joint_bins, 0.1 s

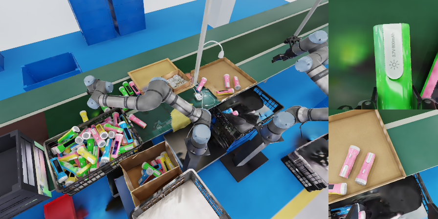R joints -72 -54 -111 -78 81 15, 378 -367 415, 47 -1 -88, 1 -100 2, 87. L joints -24 -144 -47 -80 90 31, 460 1007 76, 0 0 -100, 57 -82 0, 42. Camera -461 643 1186, 58 -11 -81, -18 -98 0

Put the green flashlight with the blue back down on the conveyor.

128 128 128 128 128 128 254 128 127 127 130 128 128 6
